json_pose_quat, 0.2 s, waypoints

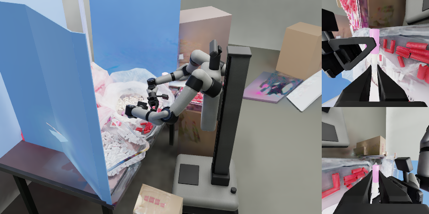R 347 -41 133, -25 83 -50, 12 54 83, 14. L 408 -48 130, -21 -79 -57, 12 56 -82, 13. Camera 78 1514 1246, 12 -82 -56, -99 -14 0
{"right": {"position": [0.347, -0.041, 0.133], "rotation": [0.141, 0.010, -0.867, -0.478], "gripper": 0.014}, "left": {"position": [0.408, -0.048, 0.130], "rotation": [0.068, -0.102, -0.881, 0.457], "gripper": 0.013}}

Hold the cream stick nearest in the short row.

{"right": {"position": [0.348, -0.043, 0.133], "rotation": [0.139, 0.008, -0.867, -0.479], "gripper": 0.000}, "left": {"position": [0.402, -0.043, 0.130], "rotation": [0.007, -0.064, -0.881, 0.468], "gripper": 0.000}}
